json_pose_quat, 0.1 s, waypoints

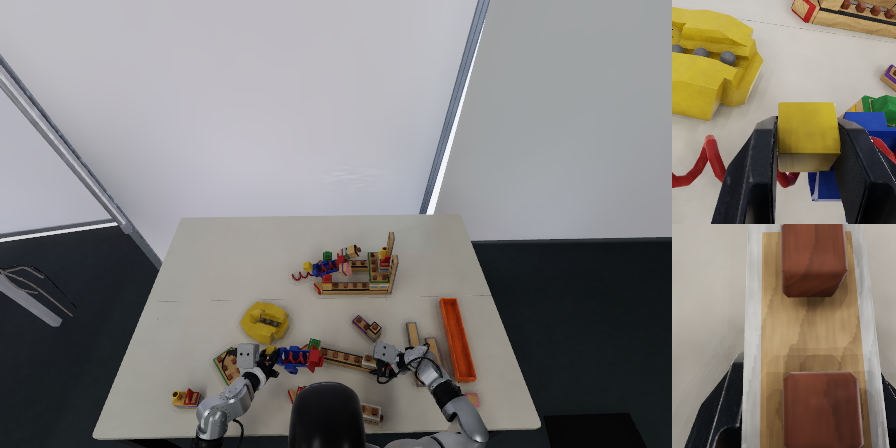R 273 -132 20, 18 68 -71, 97 -26 -1, 31. L 287 150 128, 81 -33 -48, -19 -93 32, 24. Camera -64 -9 1015, 67 -3 -74, -4 -100 0
{"right": {"position": [0.273, -0.132, 0.020], "rotation": [0.237, -0.735, -0.560, -0.301], "gripper": 0.031}, "left": {"position": [0.287, 0.150, 0.128], "rotation": [0.190, 0.859, -0.006, 0.476], "gripper": 0.024}}

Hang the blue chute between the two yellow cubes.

{"right": {"rotation": [0.237, -0.733, -0.564, -0.299], "gripper": 0.019}, "left": {"position": [0.277, 0.116, 0.118], "rotation": [0.232, 0.860, -0.013, 0.454], "gripper": 0.009}}
